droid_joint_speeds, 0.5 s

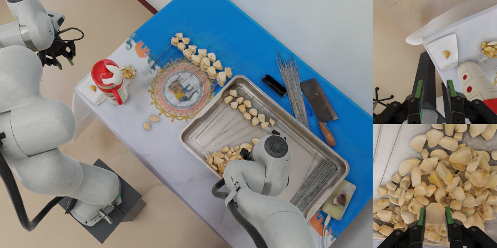R joints -3 8 28 -140 -7 147 25, 440 -95 90, 1 1 -100, 14 -99 0, 33. L joints 24 -1 32 -129 -1 118 -5, 268 690 197, -8 -16 -98, 89 -46 0, 41. Camera 133 -17 1363, 20 17 -97, 64 -77 0

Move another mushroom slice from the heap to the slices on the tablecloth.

[0.06, -0.02, 0.06, 0.02, 0.02, -0.05, 0.13, 0.64, 0.00, 0.00, 0.00, 0.00, 0.00, 0.00, 0.00, 0.55]
